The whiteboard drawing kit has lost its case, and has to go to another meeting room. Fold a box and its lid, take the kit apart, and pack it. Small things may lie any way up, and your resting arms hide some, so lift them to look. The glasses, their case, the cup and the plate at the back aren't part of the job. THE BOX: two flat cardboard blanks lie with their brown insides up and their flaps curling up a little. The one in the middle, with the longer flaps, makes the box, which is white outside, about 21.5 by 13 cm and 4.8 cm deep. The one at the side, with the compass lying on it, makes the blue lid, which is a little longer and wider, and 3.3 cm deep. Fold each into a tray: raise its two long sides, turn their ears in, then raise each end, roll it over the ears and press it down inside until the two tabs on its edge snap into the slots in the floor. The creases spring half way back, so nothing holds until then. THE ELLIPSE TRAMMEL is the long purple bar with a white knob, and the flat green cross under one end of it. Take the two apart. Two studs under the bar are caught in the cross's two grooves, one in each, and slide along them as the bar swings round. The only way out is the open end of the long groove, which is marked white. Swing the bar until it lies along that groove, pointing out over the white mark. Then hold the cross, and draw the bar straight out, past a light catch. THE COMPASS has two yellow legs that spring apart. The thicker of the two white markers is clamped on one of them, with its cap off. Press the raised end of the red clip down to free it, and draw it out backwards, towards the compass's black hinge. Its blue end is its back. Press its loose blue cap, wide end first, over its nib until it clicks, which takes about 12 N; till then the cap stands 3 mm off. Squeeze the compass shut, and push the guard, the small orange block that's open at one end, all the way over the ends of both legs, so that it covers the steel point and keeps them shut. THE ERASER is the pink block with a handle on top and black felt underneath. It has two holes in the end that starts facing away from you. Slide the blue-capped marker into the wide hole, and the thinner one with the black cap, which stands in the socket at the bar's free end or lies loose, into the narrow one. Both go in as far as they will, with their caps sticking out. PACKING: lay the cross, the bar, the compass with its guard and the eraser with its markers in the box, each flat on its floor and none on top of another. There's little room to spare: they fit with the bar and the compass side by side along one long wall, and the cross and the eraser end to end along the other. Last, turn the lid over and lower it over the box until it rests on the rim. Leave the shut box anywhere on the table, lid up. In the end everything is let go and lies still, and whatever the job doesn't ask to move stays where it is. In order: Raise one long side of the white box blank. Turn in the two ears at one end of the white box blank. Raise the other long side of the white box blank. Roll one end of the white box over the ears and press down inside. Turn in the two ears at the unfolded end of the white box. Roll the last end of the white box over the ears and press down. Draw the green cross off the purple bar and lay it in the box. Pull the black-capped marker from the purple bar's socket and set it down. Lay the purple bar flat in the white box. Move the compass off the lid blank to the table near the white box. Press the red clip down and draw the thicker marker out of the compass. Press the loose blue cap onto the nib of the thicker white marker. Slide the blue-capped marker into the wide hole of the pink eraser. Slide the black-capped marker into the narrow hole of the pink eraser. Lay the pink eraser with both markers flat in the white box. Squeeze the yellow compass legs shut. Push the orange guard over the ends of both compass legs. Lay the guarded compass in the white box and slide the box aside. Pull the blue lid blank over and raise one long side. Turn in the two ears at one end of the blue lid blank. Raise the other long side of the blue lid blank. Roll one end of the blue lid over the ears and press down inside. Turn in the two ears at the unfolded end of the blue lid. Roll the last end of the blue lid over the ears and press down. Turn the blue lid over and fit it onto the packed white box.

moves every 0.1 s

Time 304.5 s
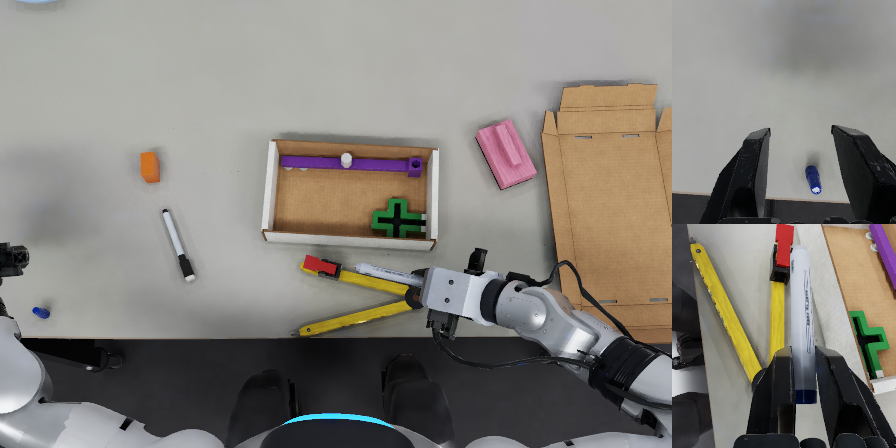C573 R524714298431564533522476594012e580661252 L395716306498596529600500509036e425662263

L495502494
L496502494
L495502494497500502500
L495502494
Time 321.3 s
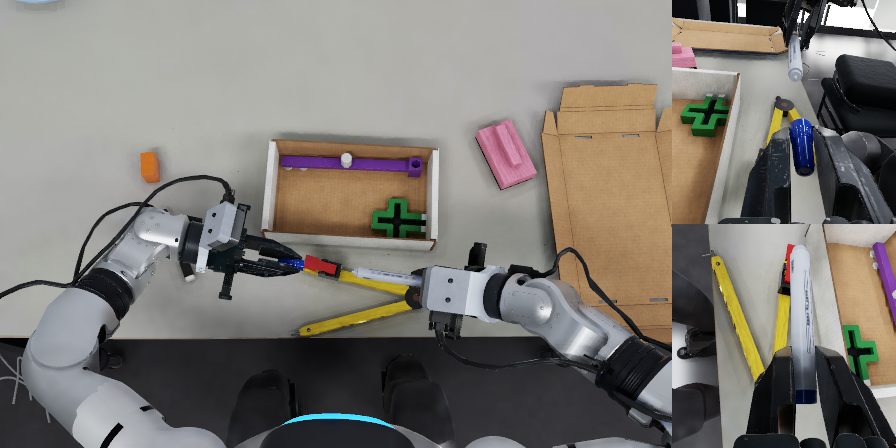C573 R523706296431567527514476596012e580656250 L490707302597518483486485402012e431676272

R495500501 L509498502502502496490
R492500501 L508499501
R491500502 L509499499
R490499501 L509499499
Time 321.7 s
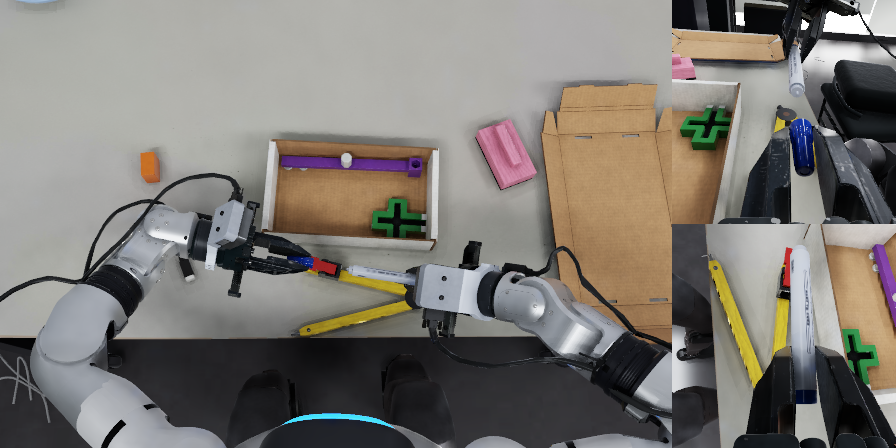C573 R521706297431567528515476596012e580657252 L492706303597515483485487402012e433677273

R490499501 L509500497e500504498
R490499500 L509501497e500505498
R493499500 L507500498
R495499500 L504499499
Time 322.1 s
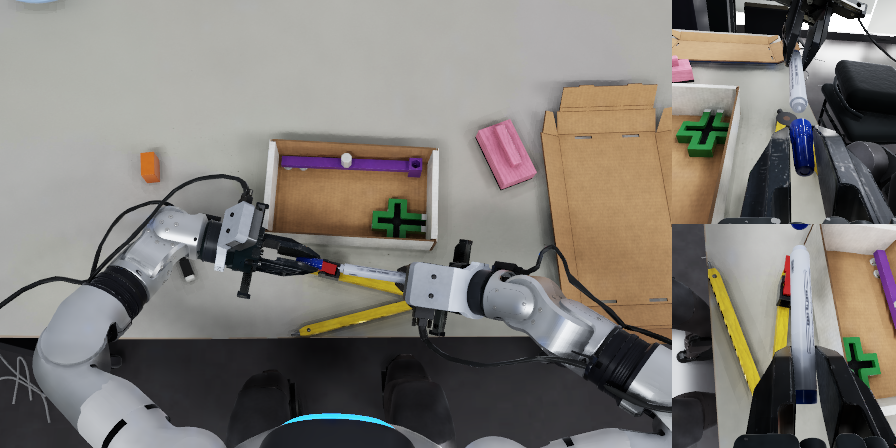C573 R519706297431567528515476596012e580658254 L495706302597516483485487402012e433678273

R497499500 L502500499
R497499500
R498499499
R498499499
R498499500
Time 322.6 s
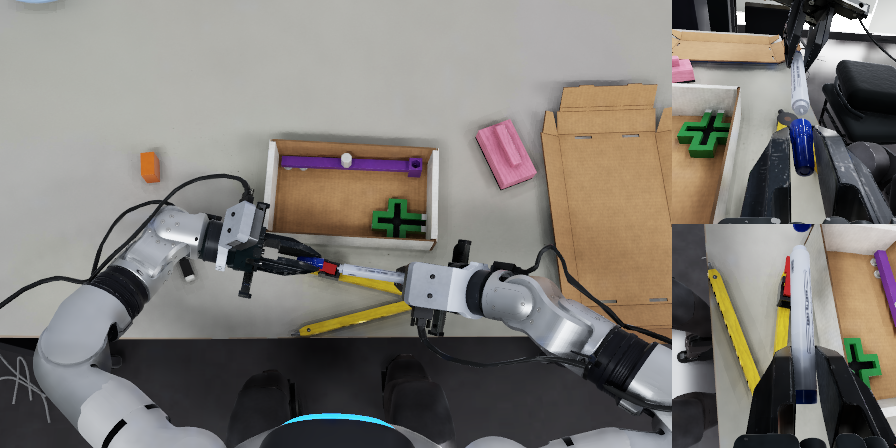C573 R518706297431567528515476596012e579658254 L495706302597516483485487402012e433678273

hold
hold
hold
R498499500
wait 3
L503500499500501498490
L507501499500502497490
L508500499500501497490
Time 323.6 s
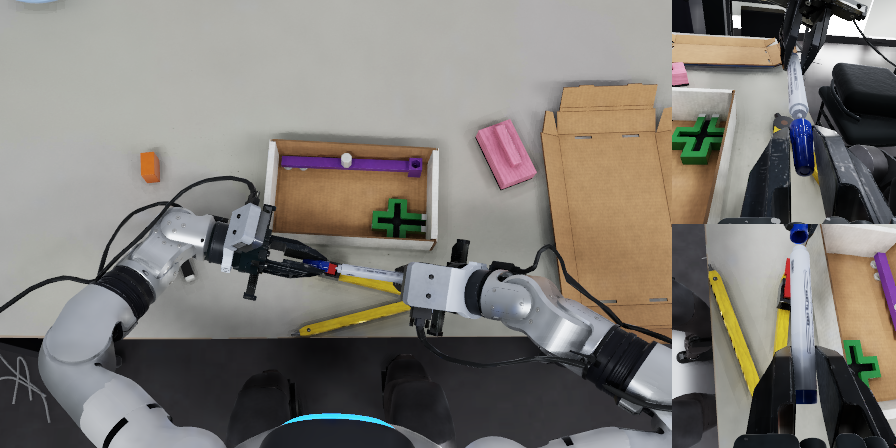C573 R518706297431567527515476596012e579658254 L497707302597514481483487402012e434679273

L506499500
L506499500
L507499499
L507500499
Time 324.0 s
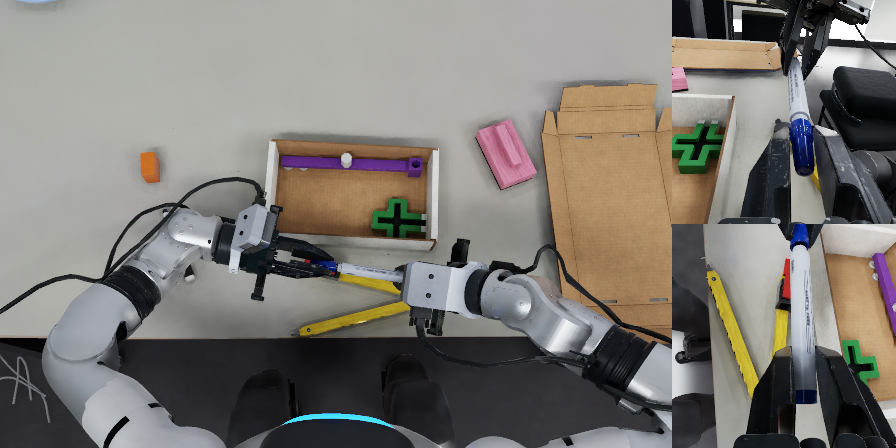C573 R518706297431567528515475596012e579658254 L499707301598512482483487402012e435680274

L507500499
R497501500 L507500499
R494501500 L508500498
R492500500 L509499497
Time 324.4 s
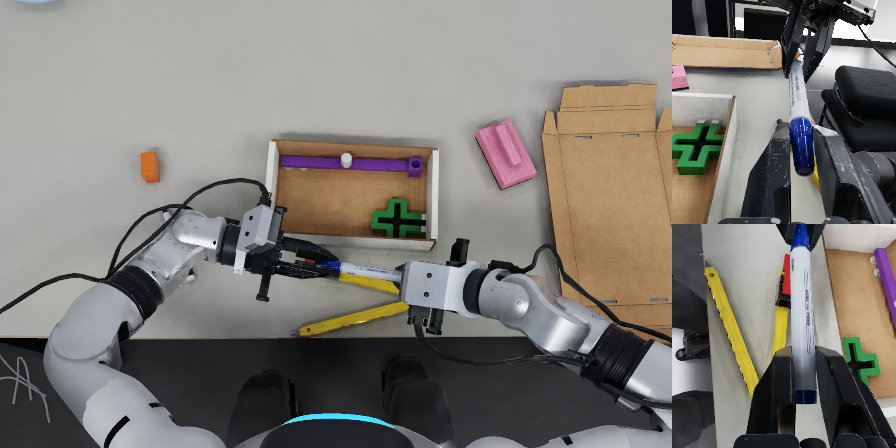C573 R518707298433568528515476596012e579658255 L501707302598513483485486402012e435680274

R489498500 L512497495
R486496500501499503490 L513496495501503499490
R484495499501499504490 L514496494501503498490
R485494499501498505490 L512495494500504497490
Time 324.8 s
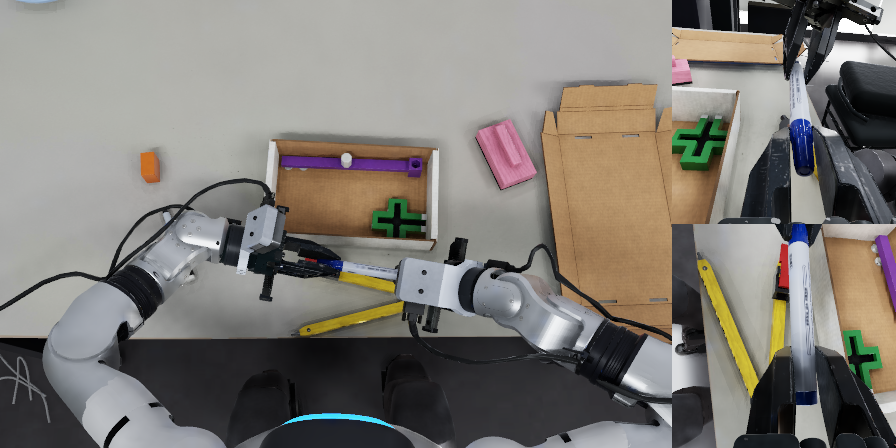C573 R518709298436571529517476596012e579659256 L501708302597516485487486402012e435680274

R485492498502497505490 L512494493500504497490
R485491498502496506490 L512493493501504496490
R485490497502496506490 L512493493501504496490
R485490497502496506490 L511492493501505496490
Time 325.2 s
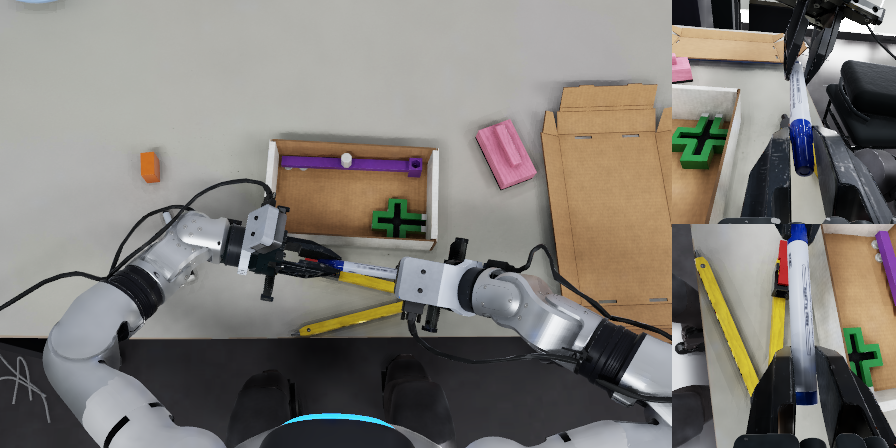C573 R519709299436571529518477596012e579659257 L501709302597517485487486402012e435680274

R485490497502496506490 L511493493501505496490
R485490497502496506490 L511493493501505496490
R484490497502496506490 L511493494501504496490
R488490496502495506490 L507493494501504496490
R491490496502495506490 L504493495501504496490
R493490496503495506490 L502493495501504496490
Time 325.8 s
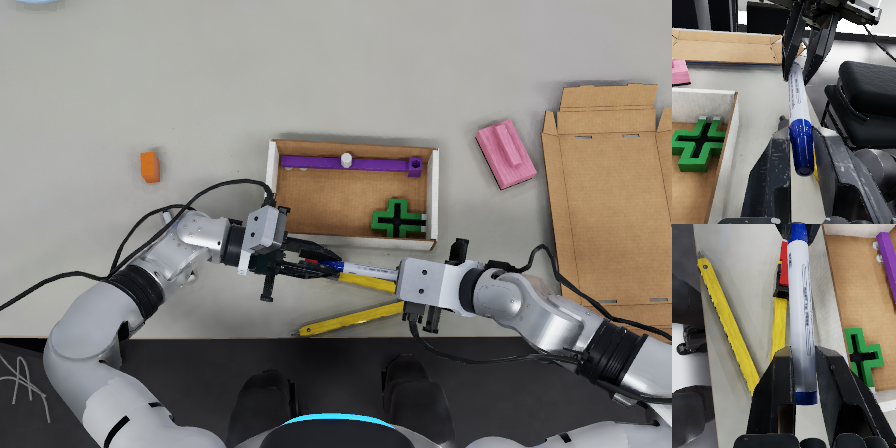C573 R519709298435571529517477596012e579659256 L501708302597516484486487402012e435680274

R495491496503496506490 L499494497500503497490
R498492497502497505490 L497496499500502497490
R501494498501498503490 L496497499
R501496499 L496498500
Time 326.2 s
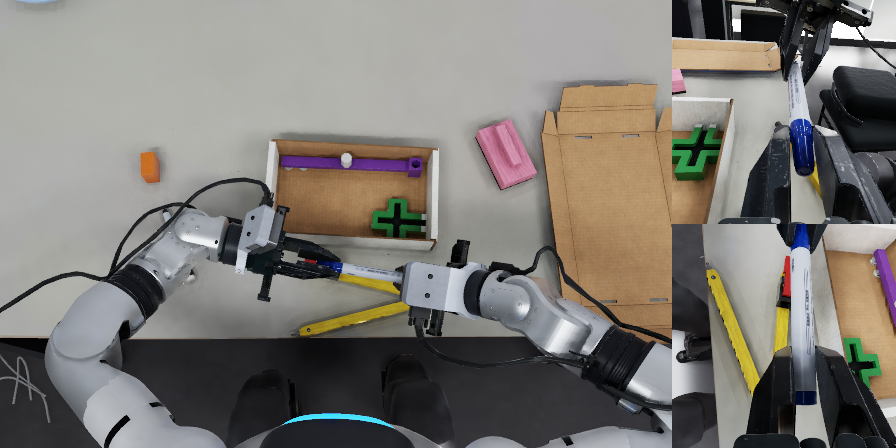C573 R518706297431567528516476596012e579658254 L501707301597512481483487402012e435680274

R502498500 L497499500
L498500500
L498501500
L498501500
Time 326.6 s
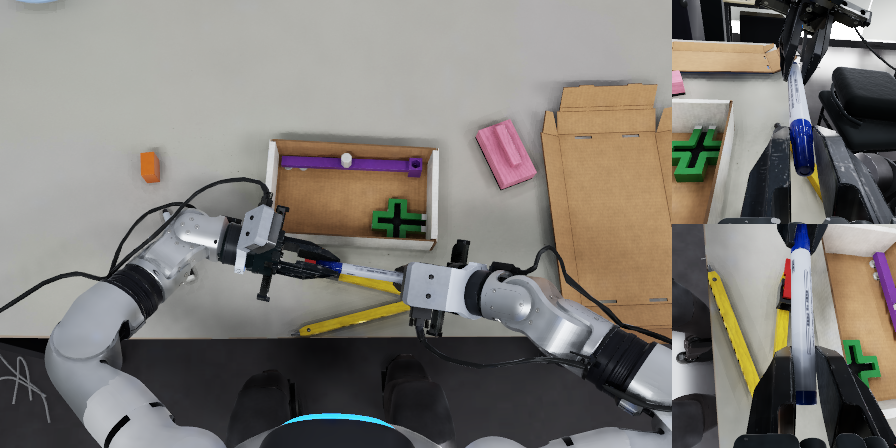C573 R518706297431567528515476596012e579658254 L501706301597512481482487402012e435680274

L498501500
L498501500
L497501500
L497501500
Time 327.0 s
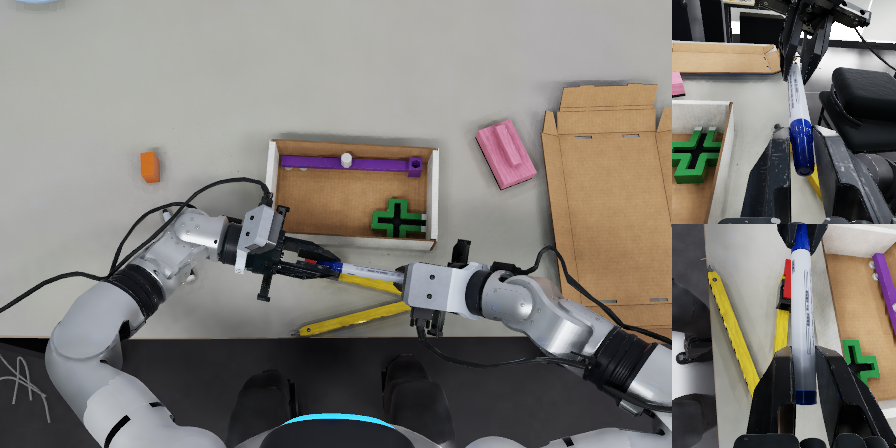C573 R518706297431567528515476596012e580658254 L501706301597512481482488402012e435680274

L497501500
L497502500
L497502500
L497502500
L497501500
L497501500
R500501500500500500519 L497501500
R500501500500500500519 L497501501
R500501500500500500513 L498501501
hold
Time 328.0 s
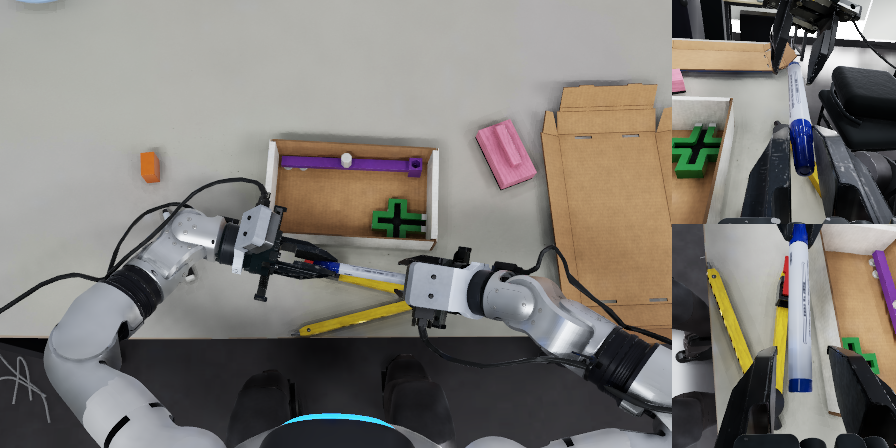C573 R519706297431567528515475596029e580658254 L500707301597512481482487402012e435680274

R498500499
R498500499
R498500499
R498494497
R498489496
R506478492
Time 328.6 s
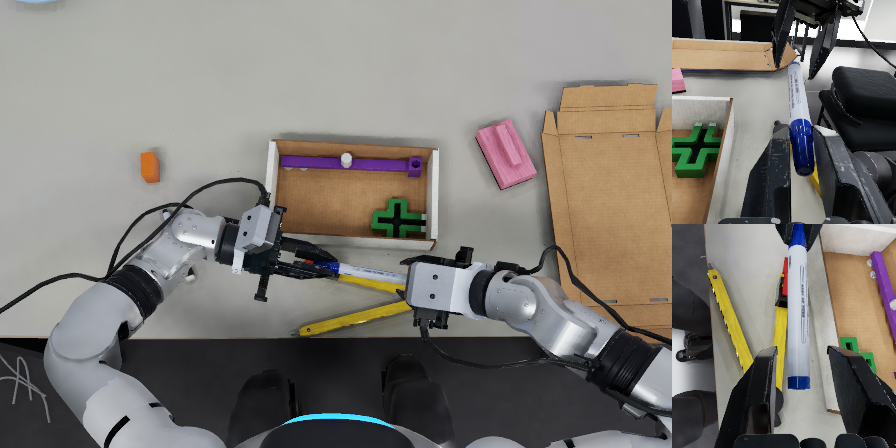C573 R520704297432567528515475596029e580656252 L500707301597512481483487402012e435680274

R513470489
R521475500499505502506
R522484512497510503506
R524497526496516504500
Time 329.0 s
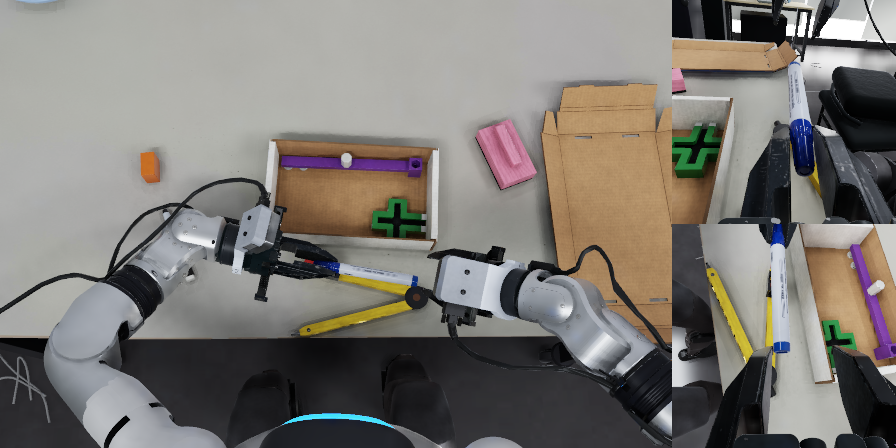C573 R527697297433567533523477595035e580652245 L500707301597512481483487402012e435680274

R524504532495519503500
R517506525496515502500
R518507525496515502500
R520508529496517502500
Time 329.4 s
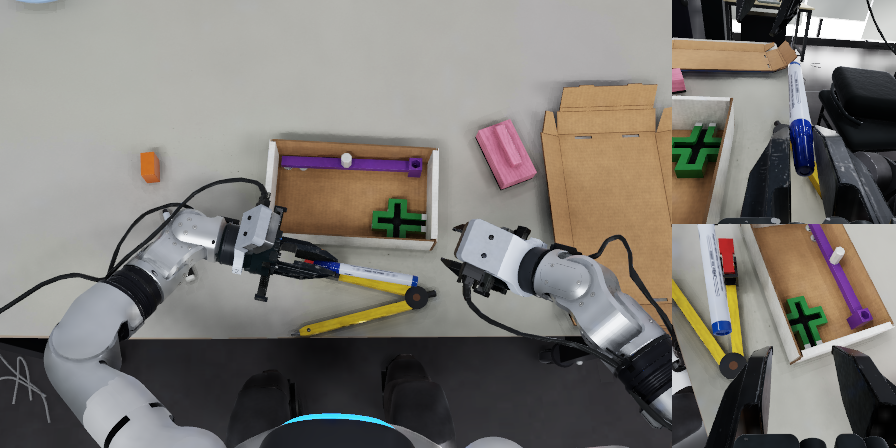C573 R534699307439567542541482589035e580653248 L500707301597512481483487402012e435680274

R517507525496514502500
R519507526496515502500
R521507530496517502500
R516505525497515502500
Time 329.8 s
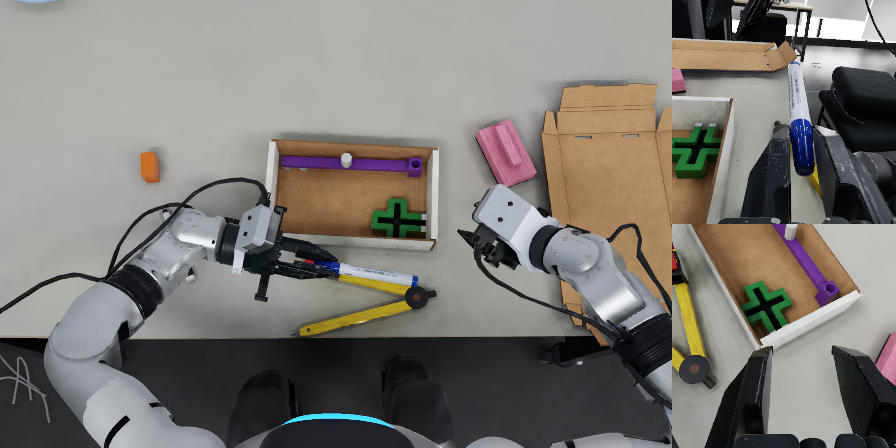C573 R541703316446569549557487581035e580656253 L500707301597512481483487402012e435680274

R518505526497516502500
R520505529497517502500
R517504525497514502500
R519504526497515502500
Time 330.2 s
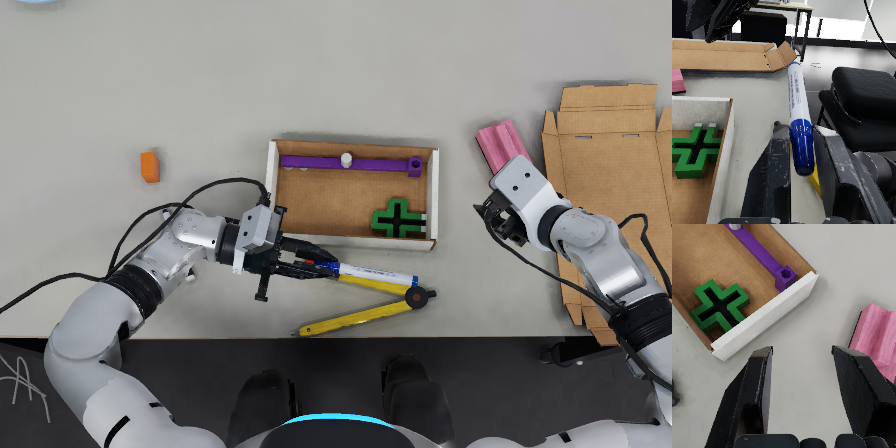C573 R547706324454570554570492570035e578658258 L500707301597512481483487402012e435680274

R521505530497517502500
R517503526498514502500
R519503525498515502500
R518502525498515502500
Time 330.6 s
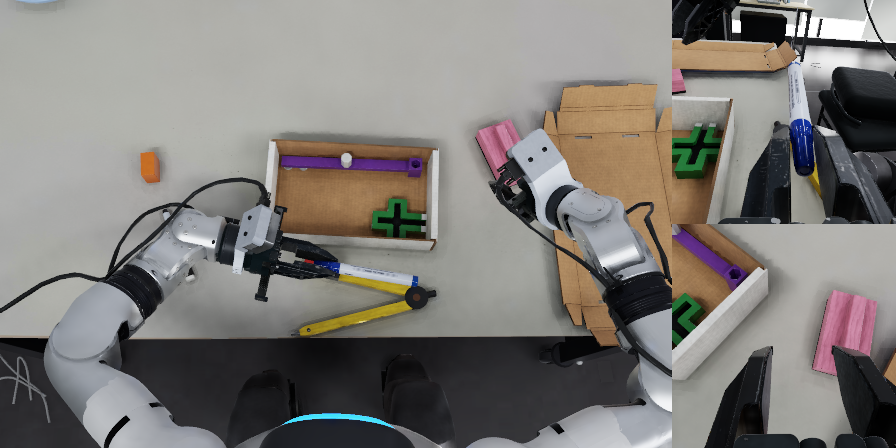C573 R553709332462572559582496558035e576661263 L500707301597512481483487402012e435680274

R516502525498514502500
R512499517499510501500
R510499514499508501500
R508499513499507501500
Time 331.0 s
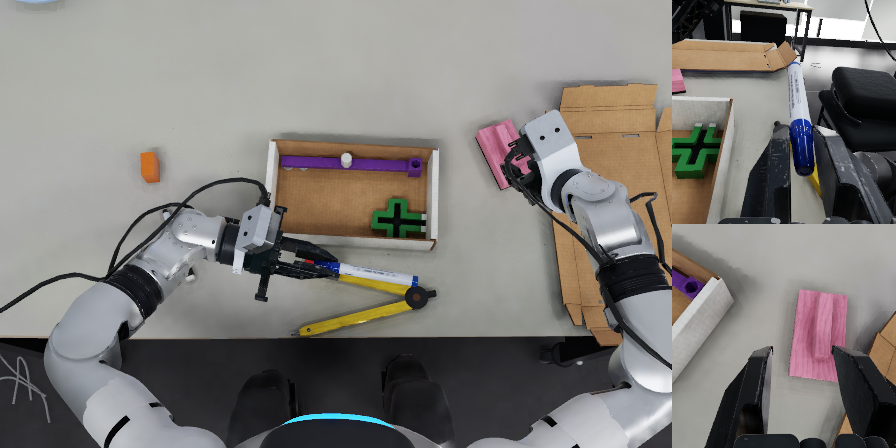C573 R558710338469573561588498547035e573663267 L500707301597512481483487402012e435680274

R508499514499507501500
R507498512500506501500
R506497510500505501500
R505497509500504501500
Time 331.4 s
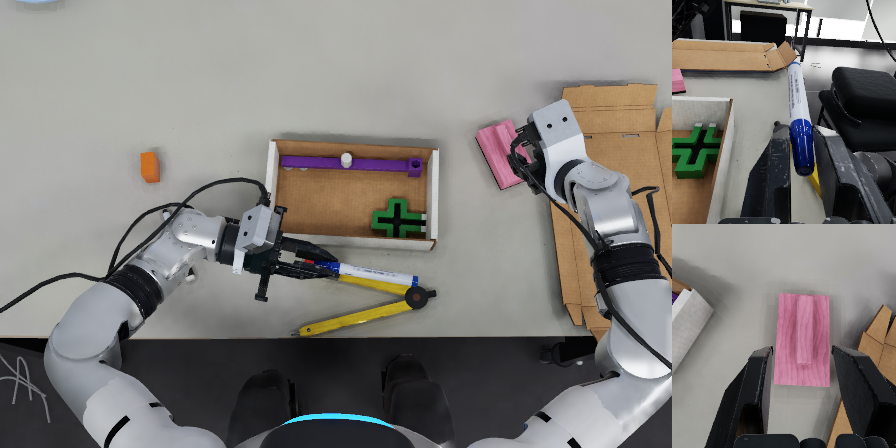C573 R561711341473574562591499541035e571664270 L500707301597512481483487402012e435680274

R504497509500504500500
R504497509500504500500
R504497508500503500500
R503497506
